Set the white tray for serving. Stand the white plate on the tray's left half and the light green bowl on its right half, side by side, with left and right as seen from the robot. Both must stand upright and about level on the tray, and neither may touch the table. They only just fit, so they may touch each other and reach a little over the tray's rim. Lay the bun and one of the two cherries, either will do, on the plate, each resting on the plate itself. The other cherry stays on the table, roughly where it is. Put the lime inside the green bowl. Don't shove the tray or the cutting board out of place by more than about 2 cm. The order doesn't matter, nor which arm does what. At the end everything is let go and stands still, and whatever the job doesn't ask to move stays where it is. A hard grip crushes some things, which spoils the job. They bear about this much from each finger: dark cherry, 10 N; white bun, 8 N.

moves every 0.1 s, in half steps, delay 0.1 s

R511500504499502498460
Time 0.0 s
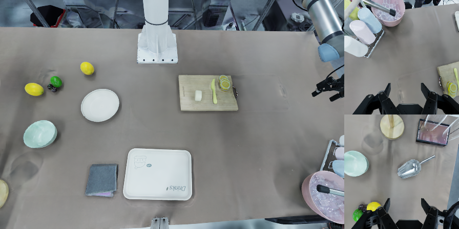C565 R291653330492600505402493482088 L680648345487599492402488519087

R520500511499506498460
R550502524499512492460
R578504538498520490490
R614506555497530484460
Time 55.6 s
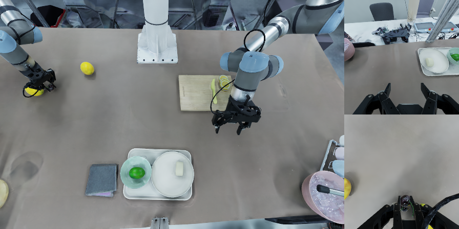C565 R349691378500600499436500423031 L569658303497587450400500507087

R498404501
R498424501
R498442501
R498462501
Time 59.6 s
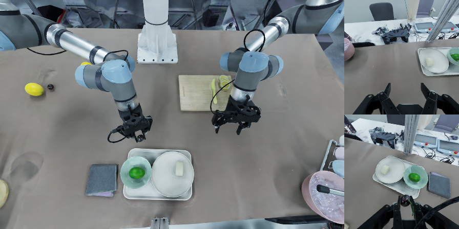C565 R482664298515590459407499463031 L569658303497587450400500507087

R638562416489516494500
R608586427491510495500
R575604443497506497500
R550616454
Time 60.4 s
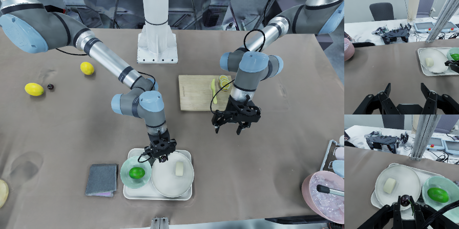C565 R503684281514587453404500471031 L569658303497587450400500507087

R509558490
R508544494
R507530497
R506520499
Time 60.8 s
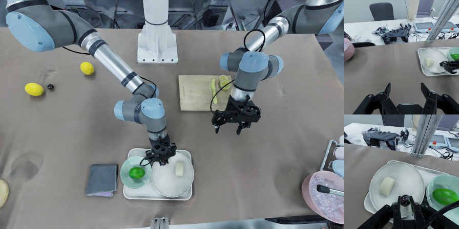C565 R504692279514587453404500471031 L569658303497587450400500507087

R505512502500500500512
R506508504500500500512
R506504504500500500512
R506504504500500500512
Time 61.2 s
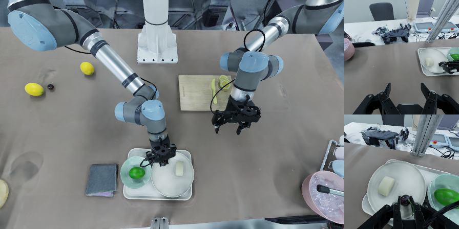C565 R504693279514587453404500471033 L569658303497587450400500507087

R506502504500500500507
R503502503
hold
hold
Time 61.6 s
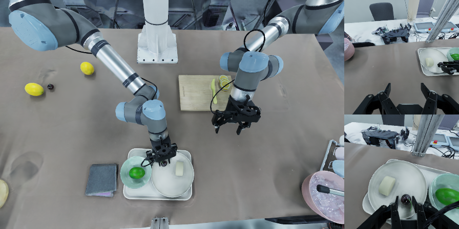C565 R505694279514587453404500471043 L569658303497587450400500507087

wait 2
R498488505
R496478511
R490446526
R479422542
R476386554500500500540
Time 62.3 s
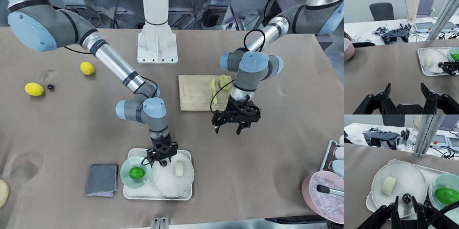C565 R505691281515587452404500470043 L569658303497587450400500507087

R472358560500500500540
R471350559500500500540
R470350552500500500540
R474370544500500500538
